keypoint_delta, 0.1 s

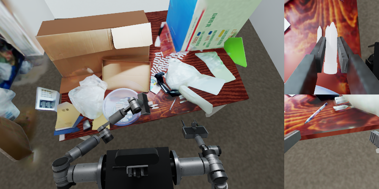R 370 1149 315, -4 62 78, 100 1 4, 92. L 75 1136 438, 47 86 20, 18 12 -98, 15. Camera 1291, 0 90 43, 100 0 0

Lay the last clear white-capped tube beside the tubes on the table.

R499501498501500500501500500 L534552498497497515502501485
